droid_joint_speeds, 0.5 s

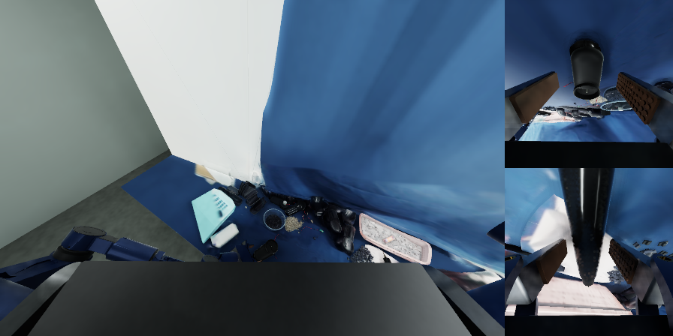R joints -96 23 -92 -65 32 -7, 115 -713 30, 34 -4 -94, 12 99 0, 57. L joints 61 88 -85 7 45 120, 219 -27 82, 28 -49 -83, 87 49 1, 74. Torso joints 247. Base. Camera 20 1 896, 71 -1 -70, 0 -100 1

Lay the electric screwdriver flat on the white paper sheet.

[-0.01, -0.05, -0.06, 0.00, 0.00, 0.00, 0.19, 0.00, 0.00, 0.00, 0.00, 0.00, 0.00, 0.00, 0.000, 0.000, 0.000, 0.000]
